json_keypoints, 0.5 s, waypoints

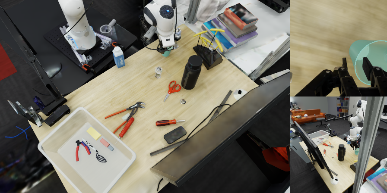R 437 277 73, -9 17 -98, -12 98 18, 33. Camera 900 -415 1029, -31 34 -89, 75 67 0
{"arm": {"points": [446.8, 257.3, 191.3, 439.7, 251.5, 68.7, 433.3, 303.0, 78.0]}}

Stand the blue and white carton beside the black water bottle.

{"arm": {"points": [419.7, 173.9, 283.5, 392.2, 136.5, 161.1, 399.6, 240.3, 172.5]}}
